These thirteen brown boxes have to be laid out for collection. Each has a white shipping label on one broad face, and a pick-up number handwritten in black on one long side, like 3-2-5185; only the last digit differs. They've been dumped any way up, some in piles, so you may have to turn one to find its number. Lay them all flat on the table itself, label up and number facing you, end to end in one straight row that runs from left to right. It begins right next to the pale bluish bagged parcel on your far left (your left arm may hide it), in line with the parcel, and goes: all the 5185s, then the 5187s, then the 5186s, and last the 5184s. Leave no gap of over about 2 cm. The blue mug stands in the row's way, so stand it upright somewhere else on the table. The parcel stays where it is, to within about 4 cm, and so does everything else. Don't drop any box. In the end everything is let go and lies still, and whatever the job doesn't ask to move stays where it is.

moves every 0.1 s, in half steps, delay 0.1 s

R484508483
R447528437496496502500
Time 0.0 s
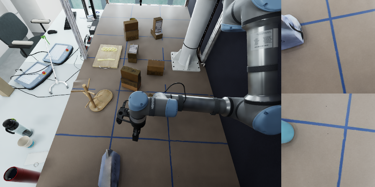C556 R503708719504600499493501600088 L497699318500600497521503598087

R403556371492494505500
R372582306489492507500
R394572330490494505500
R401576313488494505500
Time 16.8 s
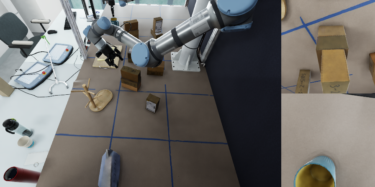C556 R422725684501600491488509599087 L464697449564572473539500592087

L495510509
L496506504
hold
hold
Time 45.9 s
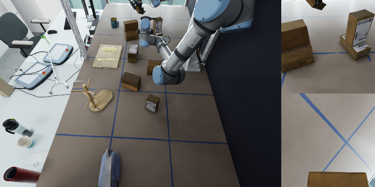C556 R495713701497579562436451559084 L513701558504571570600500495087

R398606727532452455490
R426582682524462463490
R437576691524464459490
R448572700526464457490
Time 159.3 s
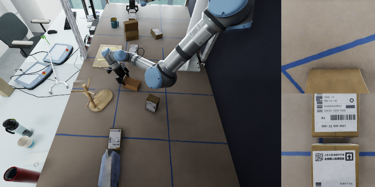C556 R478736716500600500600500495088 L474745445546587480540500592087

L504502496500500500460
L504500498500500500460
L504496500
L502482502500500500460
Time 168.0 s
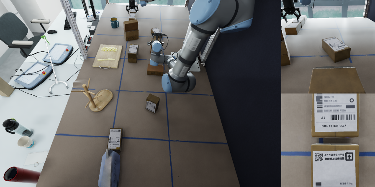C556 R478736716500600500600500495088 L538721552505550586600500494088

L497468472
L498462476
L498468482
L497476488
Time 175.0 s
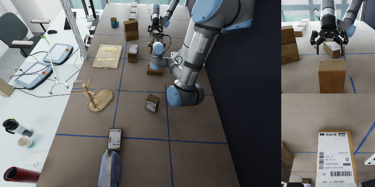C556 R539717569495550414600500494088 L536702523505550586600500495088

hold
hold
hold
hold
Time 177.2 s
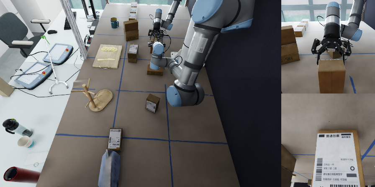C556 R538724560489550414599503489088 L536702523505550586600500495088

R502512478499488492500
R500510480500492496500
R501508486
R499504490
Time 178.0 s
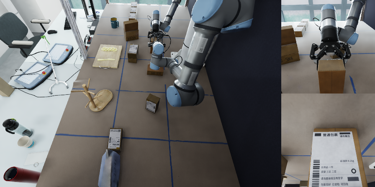C556 R538726557495550414600500494082 L536702523505550586600500495088

R500480500500500500460
R500470500500500500460
R498460500500500500460
R498454502500500500460
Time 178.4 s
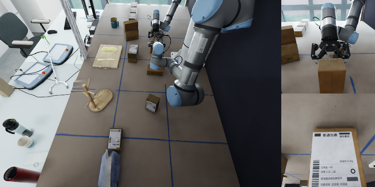C556 R539724556495550414600500494079 L536702523505550586600500495088

R498458502
R498470502
R500480502
R500488502
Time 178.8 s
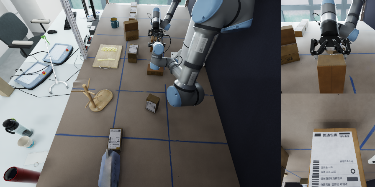C556 R538720557495550414600500494079 L536702523505550586600500495088

R500494502
R500496500
hold
hold
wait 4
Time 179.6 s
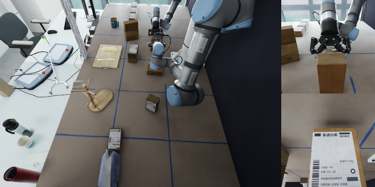C556 R538719557495550414600500494079 L536702523505550586600500495088

R494498501
R478492502504502504490
R452482503509504509490
R422470504514508517490
R390454509518510522490
R361438518525514528490
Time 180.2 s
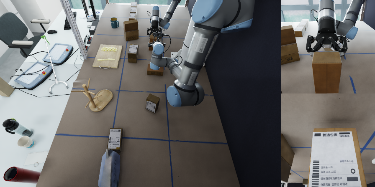C556 R533717557492553415600503493079 L536702523505550586600500495088

R336420529529516531490
R320402544536518535490
R309384561540520536490
R305366580542522538490
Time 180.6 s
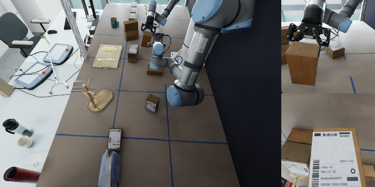C556 R512707561478562424597519487079 L536702523505550586600500495088

R309352598546524538490
R319338617548524535490
R367374594537518526490
R380366607537518524490
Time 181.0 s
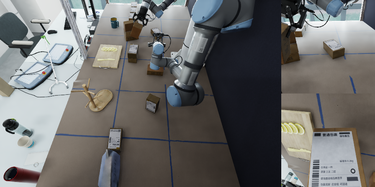C556 R489689573461570440592536483079 L536702523505550586600500495088

R395362617538520522490
R401348633540522522490
R412340646542522522490
R427340650540522518490
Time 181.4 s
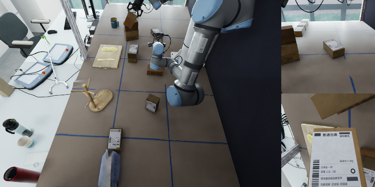C556 R476673587450574455586547482079 L536702523505550586600500495088

R446350646538520516490
R461364637533520513490
R478382619529516509490
R488406598523514508490
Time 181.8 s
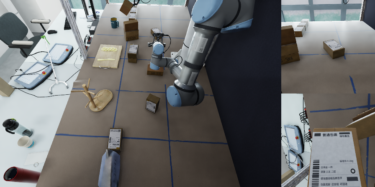C556 R470655604442576472581555483079 L536702523505550586600500495088

R493430571517510504490
R496456545510506503490
R498474524506504501490
R499486512
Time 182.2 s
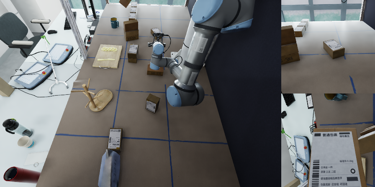C556 R469647612440577479580558483079 L536702523505550586600500495088

R498494504
R498496502
hold
hold
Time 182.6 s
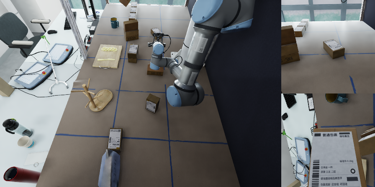C556 R469646613440577480580558483079 L536702523505550586600500495088

R491526511506502497490
R472598545520506484490
R454698599543514466490
R459686593539512466490
R466764642559516448490
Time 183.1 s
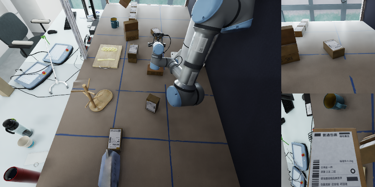C556 R466656618443581487582555486079 L536702523505550586600500495088

R479706613546512459490
R502766661562514441490
R509706628548510455490
R537748671562510439490
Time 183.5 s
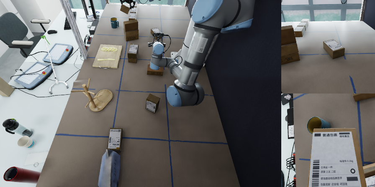C556 R462684634460591510591540491079 L536702523505550586600500495088

R537688633548508453490
R563708663558506440490
R554654621544504453490
R570652632545504449490
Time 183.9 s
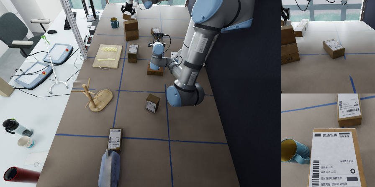C556 R467712654485593534598518495079 L536702523505550586600500495088

R566622612538504456490
R551590583529502467490
R536558555518502478490
R521532530511500487490
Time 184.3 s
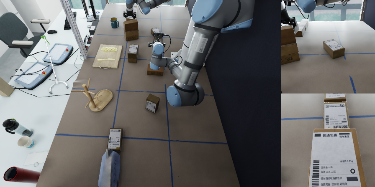C556 R474725666500588548600503495079 L536702523505550586600500495088

R512518515505500493490
R507510505
R504506502
R502504500
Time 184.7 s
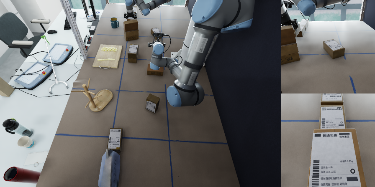C556 R475727668502587550600500495079 L536702523505550586600500495088

hold
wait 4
R500512500
R500524500
R500536500
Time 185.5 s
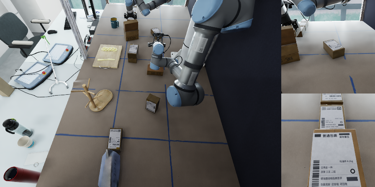C556 R475728668502587550600500495079 L536702523505550586600500495088

R500542502
R500546502
R502548502
R502550502
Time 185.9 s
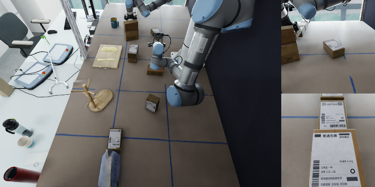C556 R475733668502587550600500495079 L536702523505550586600500495088

R502550502
R500550502
R500550502
R500546502
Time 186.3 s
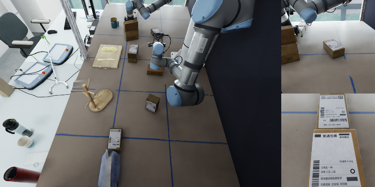C556 R476739668503587550600500495079 L536702523505550586600500495088

R500542500
R500534500
R500528500
R500520500
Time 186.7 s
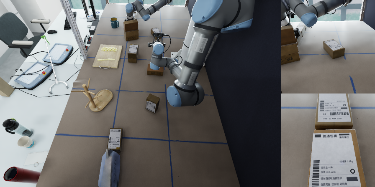C556 R475744668502587550600500495079 L536702523505550586600500495088

R500514500
R500508500500500500514
R502504502500500500509
R502500500500500500509
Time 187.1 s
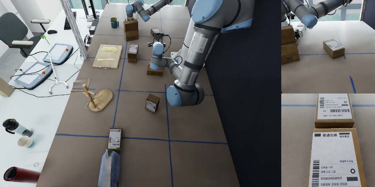C556 R475745668502587550600500495079 L536702523505550586600500495088

R502500500500500500509
R501490494500500500509
R501478490
R500468484
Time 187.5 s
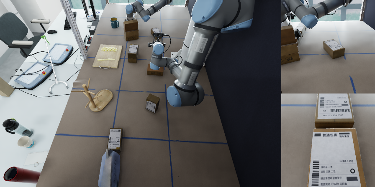C556 R475745667502587550600500495088 L536702523505550586600500495088

R500462480
R498458478
R498456478
R498454476
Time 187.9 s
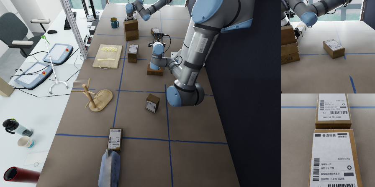C556 R476741665502587550600500495088 L536702523505550586600500495088

R498454476
R498464482
R499476488
R499486494
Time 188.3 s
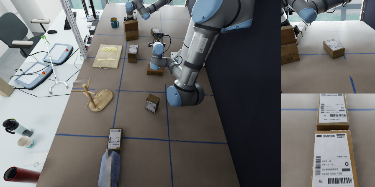C556 R475736662502587550600500495088 L536702523505550586600500495088

R500492498
R498494500
R498496500
hold
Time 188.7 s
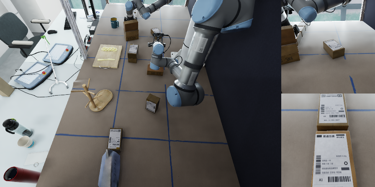C556 R475735662502587550600500495088 L536702523505550586600500495088

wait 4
L492502501498500500500
L473502507490502505500
L445504514479502508500
L413502517467502513500
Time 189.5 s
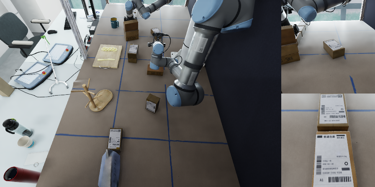C556 R475735662502587550600500495088 L535702523505552585600500494088

L389496517459502516500
L377486512455502517500
L376478504455502515500
L387474497459502510500
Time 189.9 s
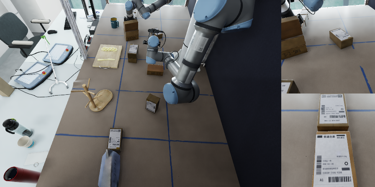C556 R475735662502587550600500495088 L521702525502566575600506493088

L413476493467502507500
L441480494478500504500
L465486495488500501500
L482492498494500501500
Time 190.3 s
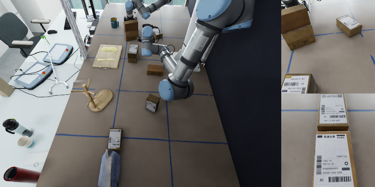C556 R475735662502587550600500495088 L512700525500575566599508491088

L492494499
L496496498
hold
hold
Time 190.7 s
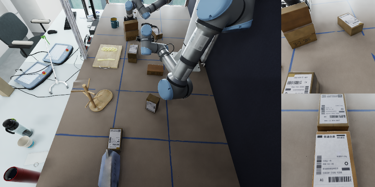C556 R475735662502587550600500495088 L511699524500576565599507491088

L490506503496500500500
L467530507486500501500
L435560513472500503500
L403590516458502502500
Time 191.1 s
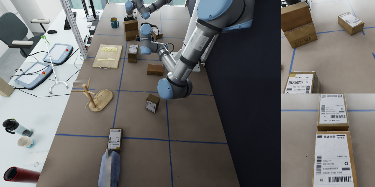C556 R475735662502587550600500495088 L508701525500578563599508491088

L379604514446502499500
L368604509440504498500
L372592503439504494500
L389572497445504493500
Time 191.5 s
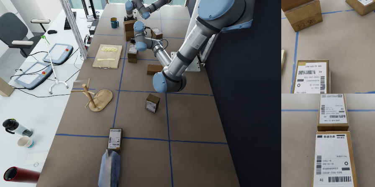C556 R475735662502587550600500495088 L496712527500589547599506489088

L417550494457504492500
L445532495471502495500
L469518495481502496500
L484512498490500497500
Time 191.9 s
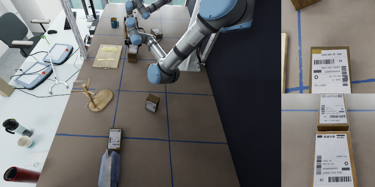C556 R475735662502587550600500495088 L485718527503596529599501486088

L492508499
L496506498
L498504498
hold
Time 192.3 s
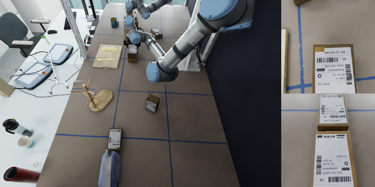C556 R475735662502587550600500495088 L483719526504597526599500486088

hold
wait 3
L502508504503498514500
L505518506505494528500
L507526507506492540500
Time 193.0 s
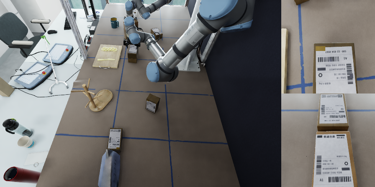C556 R475735662502587550600500495088 L483720526501597526599503487088

L511532509507490548500
L509538511506492538500
L509540511505494528500
L507538511504496516500
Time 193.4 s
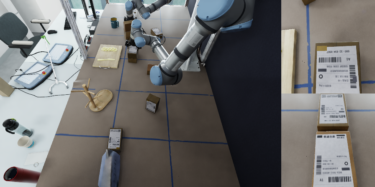C556 R475735662502587550600500495088 L483723527485595527598518490088

L499530510503498508500
L489522509
L488520505499502494500
L493518507496504484500
